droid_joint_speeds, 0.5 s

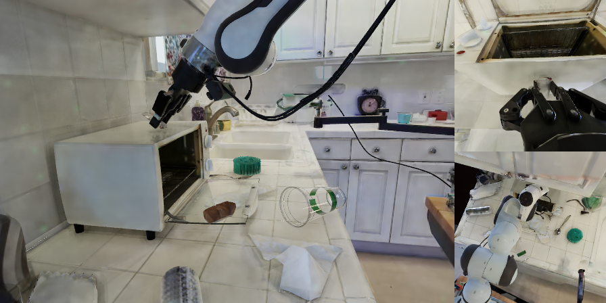R joints -6 30 7 -105 -1 175 -4, 801 10 223, 64 4 -76, -7 100 0, 38. Camera 420 588 301, 32 -92 -23, -95 -32 -3

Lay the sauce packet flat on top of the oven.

[0.00, 0.00, 0.00, 0.00, 0.00, 0.00, 0.00, 1.00]
